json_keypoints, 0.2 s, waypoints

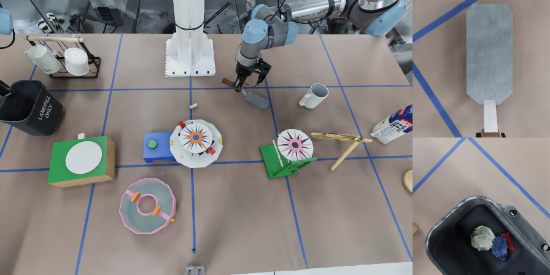R 368 -652 216, 0 0 -100, -72 -70 0, 55. L 256 225 65, -1 0 -100, 84 -55 -1, 21. Camera 852 -1 823, -41 6 -91, 6 100 4
{"right": {"points": [368.1, -652.2, 335.9, 395.3, -626.0, 215.9, 341.2, -678.5, 215.9]}, "left": {"points": [256.2, 224.0, 185.5, 272.7, 213.2, 65.3, 238.4, 235.8, 65.6]}}

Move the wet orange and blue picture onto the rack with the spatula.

{"right": {"points": [368.2, -652.0, 336.1, 395.6, -625.7, 216.1, 341.1, -678.4, 216.1]}, "left": {"points": [256.3, 223.9, 187.3, 264.0, 219.0, 67.2, 247.1, 230.0, 67.4]}}
